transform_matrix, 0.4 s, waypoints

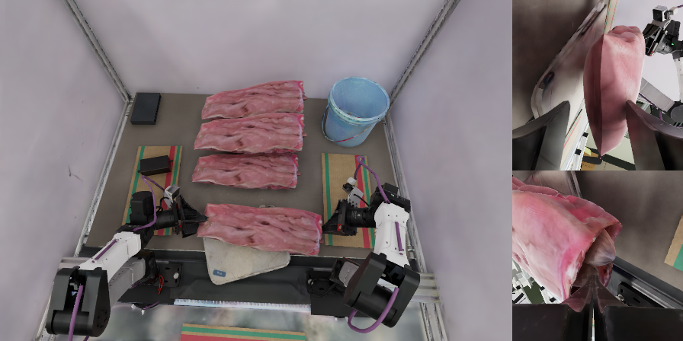R 145 -247 115, 20 70 -69, -3 -70 -71, 0. L 156 139 90, 33 -89 -31, 22 -25 94, 60. Camera -110 -48 968, 47 2 -88, 4 -100 0
right matrix: 0.979 -0.028 0.201 0.145 -0.163 -0.699 0.696 -0.247 0.121 -0.714 -0.689 0.115; gripper: 0.000
left matrix: 0.919 0.221 0.326 0.156 0.377 -0.250 -0.892 0.139 -0.116 0.942 -0.314 0.090; gripper: 0.060

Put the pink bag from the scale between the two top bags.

right matrix: 0.977 -0.063 0.202 0.142 -0.196 -0.631 0.751 -0.222 0.080 -0.773 -0.629 0.166
left matrix: 0.956 0.190 0.223 0.135 0.256 -0.172 -0.951 0.132 -0.142 0.967 -0.213 0.144; gripper: 0.044
